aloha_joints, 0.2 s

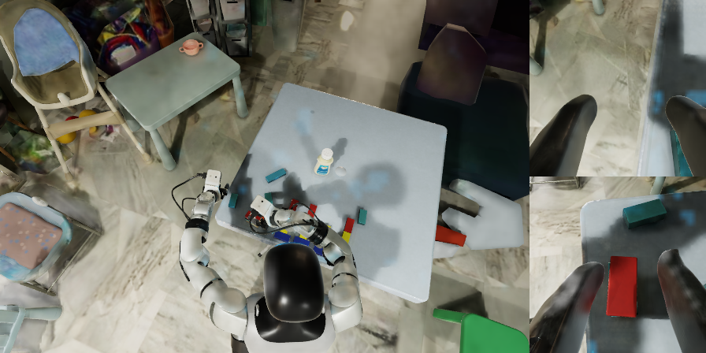R joints -68 -21 38 -1 53 64 -4, 322 80 83, 40 65 -65, 85 -53 0, 47. L joints -72 50 -54 45 -69 29 -7, 453 209 58, 74 -17 -65, -23 -97 -1, 46. Camera -37 54 1019, 47 -1 -88, -3 -100 0
[-1.263, 0.871, -0.934, 0.790, -1.201, 0.505, -0.116, 0.60, -1.184, -0.371, 0.659, -0.009, 0.930, 1.116, -0.065, 0.60]

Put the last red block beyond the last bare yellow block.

[-1.263, 0.871, -0.934, 0.790, -1.201, 0.505, -0.116, 0.61, -1.180, -0.366, 0.672, -0.002, 0.916, 1.098, -0.060, 0.61]
